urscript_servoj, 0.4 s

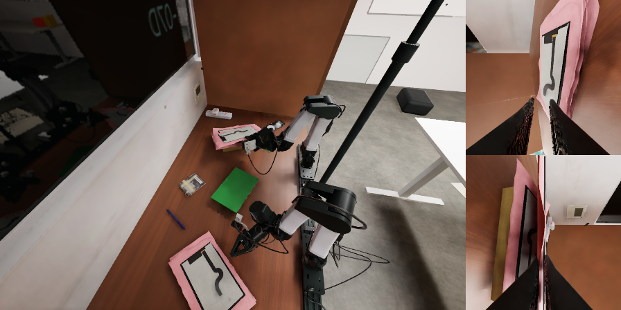R joints 7 88 19 46 40 -70, 351 -311 126, 78 -54 -30, 21 -23 95, 6. L joints -21 97 15 42 -62 53, 296 292 79, 65 69 -32, -20 -25 -95, 21. Camera 257 492 835, 15 -67 -73, -98 -21 0
servoj([0.1277, 1.5331, 0.3234, 0.8017, 0.7030, -1.2278]) # right
rq_move(239) # right
servoj([-0.3649, 1.6915, 0.2578, 0.7395, -1.0739, 0.9174]) # left
rq_move(197) # left

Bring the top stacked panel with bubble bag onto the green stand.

servoj([0.1265, 1.4793, 0.3487, 0.7724, 0.7114, -1.2310]) # right
rq_move(255) # right
rq_move(193) # left
